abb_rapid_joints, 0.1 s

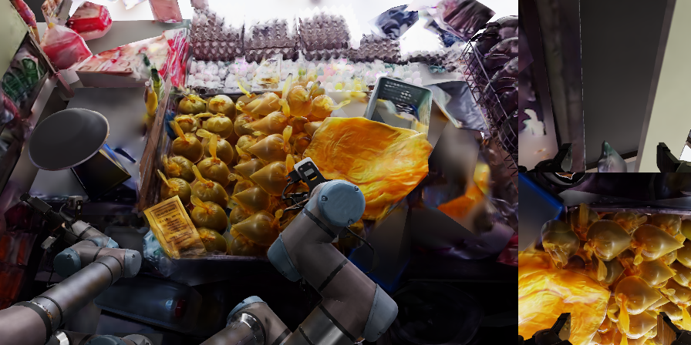R joints 45 -126 111 -95 -70 -42, 381 -308 316, 48 2 -88, -3 100 1, 88. L joints 86 -90 143 -92 29 -47, 429 587 182, 45 84 30, -3 -32 95, 87. Camera 3 -206 1075, 51 6 -86, 3 -100 -5
T_ROB_R: MoveAbsJ [45.3,-125.6,110.7,-94.9,-69.7,-41.7], vmax, fine, tool0;
T_ROB_R: g_MoveTo 87.6;
T_ROB_L: MoveAbsJ [85.9,-89.5,142.6,-92.1,28.8,-47.0], vmax, fine, tool0;
T_ROB_L: g_MoveTo 87.0;

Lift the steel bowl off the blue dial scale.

T_ROB_L: MoveAbsJ [89.3,-86.0,142.4,-96.5,40.8,-55.7], vmax, fine, tool0;
T_ROB_L: g_MoveTo 87.6;
